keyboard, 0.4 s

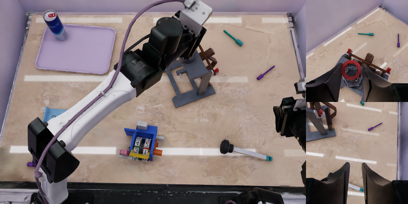R 316 625 232, -6 47 88, 99 -10 12, 22. L 97 605 444, 58 28 77, 78 10 -62, 32. Camera 907, -2 93 37, 100 2 0

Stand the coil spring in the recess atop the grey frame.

R> d10 r3 s6 k2 e3 j1 x1 L> w2 x32
